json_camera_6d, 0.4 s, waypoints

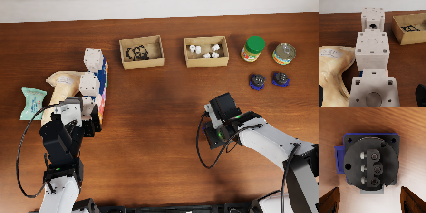R 194 99 902, -6 20 98, 94 -33 12, 60. L -239 3 814, 2 -70 71, 100 1 -1, 88. Camera 900, -1 -36 -93
{"right": {"position": [0.194, 0.099, 0.902], "rotation": [-0.349, -0.921, 0.173, 0.935, -0.331, 0.124], "gripper": 0.060}, "left": {"position": [-0.239, 0.003, 0.814], "rotation": [0.002, -0.715, -0.699, 1.000, 0.014, -0.012], "gripper": 0.088}}

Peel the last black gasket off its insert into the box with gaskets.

{"right": {"position": [0.196, 0.105, 0.908], "rotation": [-0.358, -0.912, 0.199, 0.932, -0.338, 0.128], "gripper": 0.060}, "left": {"position": [-0.238, 0.003, 0.785], "rotation": [-0.005, -0.716, -0.698, 1.000, 0.016, -0.023], "gripper": 0.089}}
